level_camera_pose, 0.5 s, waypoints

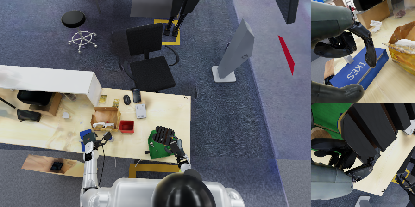R 108 1168 291, -87 35 34, 32 -12 94, 55, tips 23 87 132, 2 164 142, -23 94 76, -48 99 82, -69 120 74. L -407 1262 338, 7 98 17, 49 11 -86, 34, tips 20 -64 80, 10 -141 140, -18 -101 65, -33 -120 76, -54 -128 64. Camera 1357, 2 89 45, 100 -2 0
R527792323413535534532488594055t500500500i500500500m500500500r500500500l500500500 L398815334507598517549511414034t500500500i500500500m500500500r500500500l500500500

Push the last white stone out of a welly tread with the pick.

R527792323413535534532488594005i500499500 L415810340521597512549500413042t500499500i500501500
